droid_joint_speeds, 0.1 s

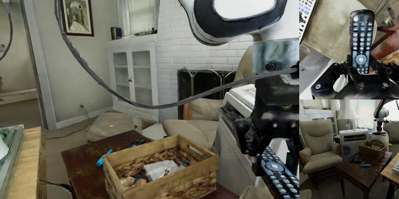R joints -38 37 -1 -103 1 142 -91, 508 -409 215, 1 0 -100, -79 61 -1, 51. Camera 195 -559 425, 45 86 -24, 88 -48 -6

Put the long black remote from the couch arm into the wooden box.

[0.01, 0.00, 0.00, -0.01, 0.00, 0.01, 0.00, 0.88]
